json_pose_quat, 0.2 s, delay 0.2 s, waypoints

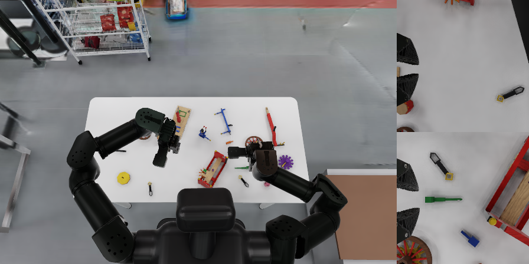R 368 -234 84, 0 0 -100, 100 1 0, 26. L 412 146 154, 2 3 -100, 26 96 4, 14. Camera 29 1 1346, 37 1 -93, 1 -100 -1
{"right": {"position": [0.368, -0.234, 0.084], "rotation": [0.002, -0.704, -0.710, -0.001], "gripper": 0.026}, "left": {"position": [0.412, 0.146, 0.154], "rotation": [0.008, 0.132, 0.991, 0.018], "gripper": 0.014}}

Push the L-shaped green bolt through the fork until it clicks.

{"right": {"position": [0.369, -0.236, 0.078], "rotation": [-0.001, -0.703, -0.711, -0.001]}, "left": {"rotation": [0.009, 0.134, 0.991, 0.021], "gripper": 0.015}}
